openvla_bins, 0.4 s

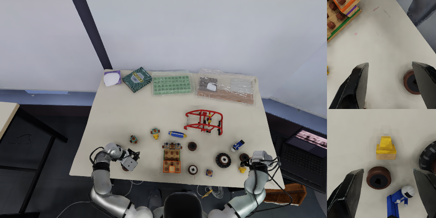R 445 305 902, -1 46 89, -97 -21 10, 58. L -148 273 879, 47 53 71, -60 78 -19, 50. Camera 1021, 0 -48 -88

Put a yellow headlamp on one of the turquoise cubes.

128 137 145 125 128 129 183 128 128 128 128 128 128 158
